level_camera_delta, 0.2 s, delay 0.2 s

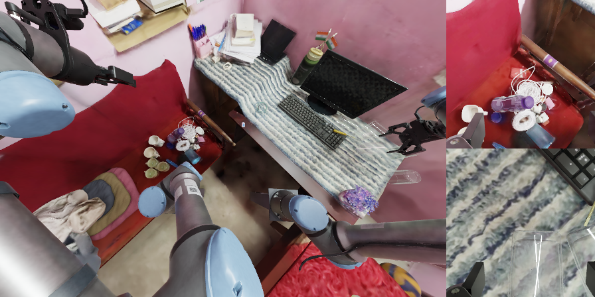R 828 637 219, -25 97 -4, 0 4 100, 87. L -335 312 322, 0 86 50, 100 3 -5, 88. Camera 754, -2 95 30, 100 2 0

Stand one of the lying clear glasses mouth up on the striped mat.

R514509500506500504500
